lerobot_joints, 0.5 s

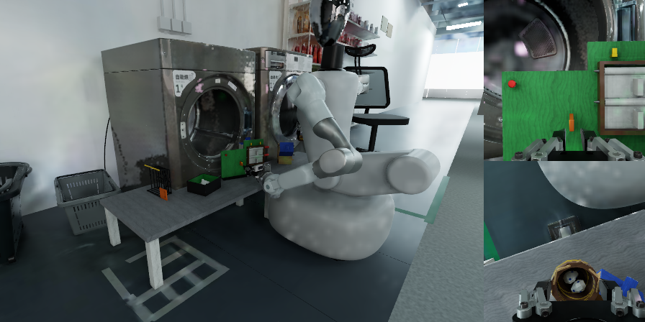R joints 57 9 -89 135 -1 19 -83, 272 -265 437, 6 1 -100, 29 96 2, 61. L joints -72 73 148 -106 -14 -31 15, 347 188 325, 94 -34 1, -34 -94 0, 20. Camera -569 1156 758, 67 -68 -29, -71 -70 1
{"right_j1.pos": 57.0, "right_j2.pos": 9.1, "right_j3.pos": -88.9, "right_j4.pos": 135.0, "right_j5.pos": -1.2, "right_j6.pos": 19.2, "right_j7.pos": -83.2, "right_grip.pos": 62, "left_j1.pos": -72.3, "left_j2.pos": 73.3, "left_j3.pos": 148.2, "left_j4.pos": -106.3, "left_j5.pos": -13.7, "left_j6.pos": -31.3, "left_j7.pos": 15.1, "left_grip.pos": 20}

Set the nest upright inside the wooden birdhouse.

{"right_j1.pos": 56.5, "right_j2.pos": 6.4, "right_j3.pos": -89.7, "right_j4.pos": 128.1, "right_j5.pos": -2.2, "right_j6.pos": 20.7, "right_j7.pos": -83.1, "right_grip.pos": 60, "left_j1.pos": -72.3, "left_j2.pos": 73.3, "left_j3.pos": 148.2, "left_j4.pos": -106.3, "left_j5.pos": -13.7, "left_j6.pos": -31.3, "left_j7.pos": 15.1, "left_grip.pos": 20}
